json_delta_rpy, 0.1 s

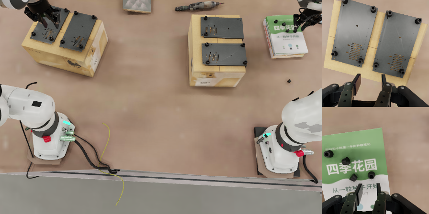R 573 -658 101, -4 -1 -100, 1 -100 1, 32. L 378 509 294, 0 0 -100, 2 -100 0, 44. Camera -278 22 1205, 33 1 -94, 5 -100 1

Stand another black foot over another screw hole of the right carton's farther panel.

{"right": {"rotation": {"roll": 0.0, "pitch": 0.3, "yaw": 0.0}, "grip": 0.37}, "left": {"grip": 0.50}}
